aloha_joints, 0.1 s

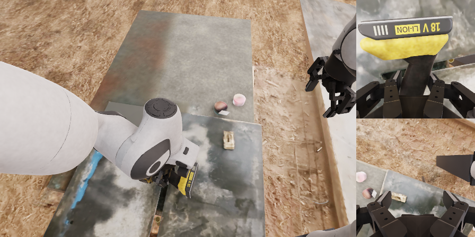R joints 0 -42 0 -153 -1 112 46, 332 -383 319, 2 -1 -100, -100 1 -2, 85. L joints -28 10 -19 -144 3 152 29, 309 32 80, -3 -1 -100, -83 56 2, 42. Camera 7 61 782, 59 -12 -80, -19 -98 0
[-0.490, 0.174, -0.333, -2.506, 0.060, 2.659, 0.514, 0.49, -0.005, -0.726, -0.001, -2.667, -0.011, 1.957, 0.801, 1.00]

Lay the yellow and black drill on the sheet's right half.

[-0.571, 0.154, -0.352, -2.516, 0.116, 2.659, 0.347, 0.02, -0.005, -0.726, -0.001, -2.667, -0.011, 1.957, 0.801, 1.00]
